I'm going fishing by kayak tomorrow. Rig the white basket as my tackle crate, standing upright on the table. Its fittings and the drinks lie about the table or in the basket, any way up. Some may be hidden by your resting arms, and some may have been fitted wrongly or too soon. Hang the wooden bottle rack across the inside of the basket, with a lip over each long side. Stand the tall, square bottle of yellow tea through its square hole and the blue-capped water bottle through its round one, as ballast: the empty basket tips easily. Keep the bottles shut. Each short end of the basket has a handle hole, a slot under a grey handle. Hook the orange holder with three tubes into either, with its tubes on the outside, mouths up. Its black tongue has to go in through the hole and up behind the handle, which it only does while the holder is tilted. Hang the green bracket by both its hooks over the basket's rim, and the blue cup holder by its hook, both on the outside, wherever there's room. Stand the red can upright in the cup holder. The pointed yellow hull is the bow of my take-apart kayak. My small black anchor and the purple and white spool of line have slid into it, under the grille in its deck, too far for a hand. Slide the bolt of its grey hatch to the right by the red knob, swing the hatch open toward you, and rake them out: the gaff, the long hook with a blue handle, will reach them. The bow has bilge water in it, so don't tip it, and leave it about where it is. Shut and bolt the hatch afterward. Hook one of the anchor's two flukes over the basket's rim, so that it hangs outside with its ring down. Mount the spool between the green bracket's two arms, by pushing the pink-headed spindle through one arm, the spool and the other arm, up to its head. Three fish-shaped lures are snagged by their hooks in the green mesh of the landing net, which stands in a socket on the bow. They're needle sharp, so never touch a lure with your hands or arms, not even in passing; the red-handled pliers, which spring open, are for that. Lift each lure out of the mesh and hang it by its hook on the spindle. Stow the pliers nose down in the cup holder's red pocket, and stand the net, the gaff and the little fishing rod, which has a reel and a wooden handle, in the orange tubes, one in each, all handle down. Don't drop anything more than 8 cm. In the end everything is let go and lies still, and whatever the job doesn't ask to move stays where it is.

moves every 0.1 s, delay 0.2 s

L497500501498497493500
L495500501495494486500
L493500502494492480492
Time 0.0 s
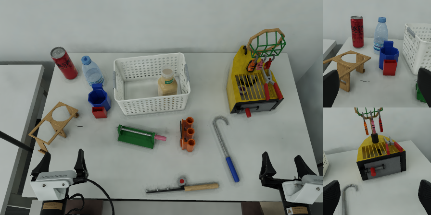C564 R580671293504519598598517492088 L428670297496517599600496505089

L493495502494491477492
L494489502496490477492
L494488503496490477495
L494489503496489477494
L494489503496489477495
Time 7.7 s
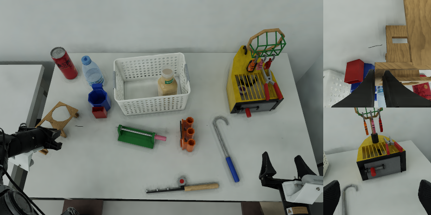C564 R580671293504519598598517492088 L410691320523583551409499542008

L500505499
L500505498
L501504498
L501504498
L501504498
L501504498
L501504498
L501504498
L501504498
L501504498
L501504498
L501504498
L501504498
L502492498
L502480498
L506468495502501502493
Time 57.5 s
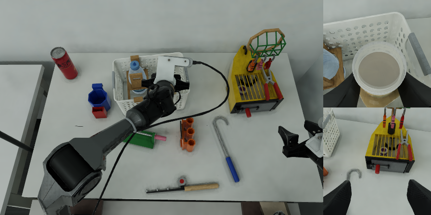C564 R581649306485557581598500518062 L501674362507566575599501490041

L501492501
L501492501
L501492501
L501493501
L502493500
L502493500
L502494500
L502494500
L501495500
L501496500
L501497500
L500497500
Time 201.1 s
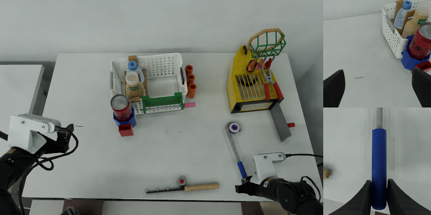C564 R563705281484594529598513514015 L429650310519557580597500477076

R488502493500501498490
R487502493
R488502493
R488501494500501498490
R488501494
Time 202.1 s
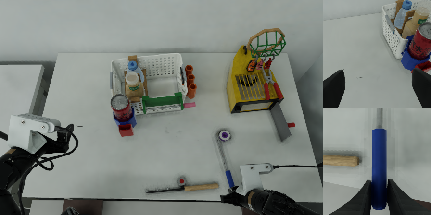C564 R552704274484594529599514510015 L429650310519557580597500477076

R499496513501498497490
R497495514502497497490
R497494513502497497490
R498493512501498497490
R498488510501498498490
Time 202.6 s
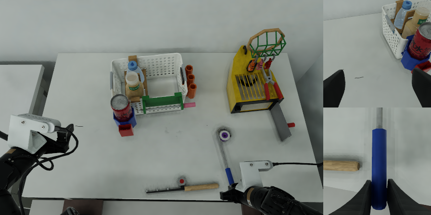C564 R552703276484594529599513509015 L429650310519557580597500477076

R499484508501498497490
R500482507501498497490
R500480507501498497490
R500485507502498498490
R500491506502498498490
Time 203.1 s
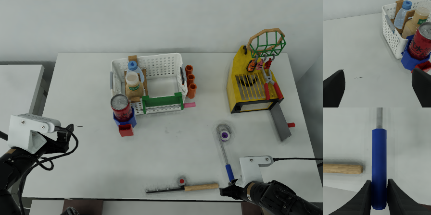C564 R551699278486595528599512509015 L429650310519557580597500477076

R500496506502498498490
R500497506502498498490
R499497506502498498490
R499497506502498498490
R500498505
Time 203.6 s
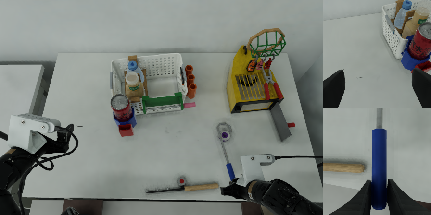C564 R551696278486595528599512510015 L429650310519557580597500477076

R501500504
R501500502
hold
hold
hold
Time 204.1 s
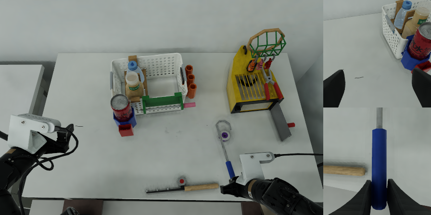C564 R551695279486594529599511511015 L429650310519557580597500477076

hold
R497490507505500505490 L502500502498505506500
R493480514511500510490 L504500504497510512500
R503474520515500510490 L505499505496513517500
R513471525518501509490 L505497506497513520500
R513479519514500505490 L502496505499509515500
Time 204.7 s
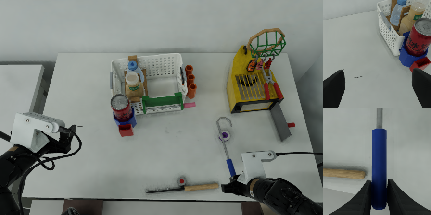C564 R552692282482592536598514512015 L431650311522561576594506467076

R519486514512501500490 L502495505500509514500
R527491512510502497490 L503493506501510515500
R525494509508502497490 L502493506501509514500
R529499504505501494490 L504492507502510515496
R532502500503502492490 L506490508503512517500
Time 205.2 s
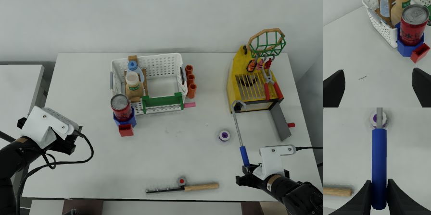C564 R561686288484586549599511512015 L435650312524567571586520453076

R524502499502502494490 L503491507503509514500
R523505496500501494490 L504490507504510515500
R526507493499502494490 L507487508505512516500
R527510490497501494490 L512485509506515519500
R524512488496500495490 L513484510507516519500
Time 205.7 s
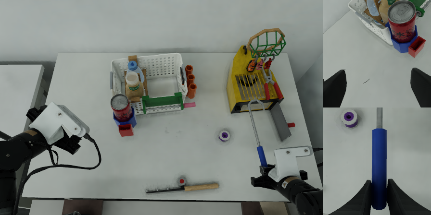C564 R574687287496586551600498509015 L440649314526571566573531438073

R518513488496498498490 L515484510508516519495
R513514489496498500490 L515483510509516519495
R507514492496497504490 L517482511510516519500
R503515494497497507490 L518481511510516518500
R497515499499496512490 L519482512511516518500
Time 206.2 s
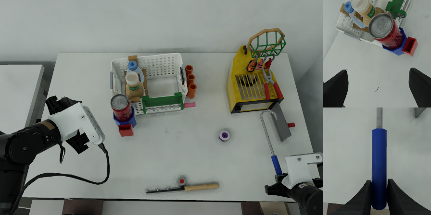C564 R586692281504590543599490511015 L451646315529574561542547423068

R492515504501496516490 L520482512512516518500
R486515511502497522490 L521482513512516518500
R482515517503499527490 L522481514513516517500
R478515519502501528490 L524482514514516517494
R476515519501503527490 L525484514514516517494
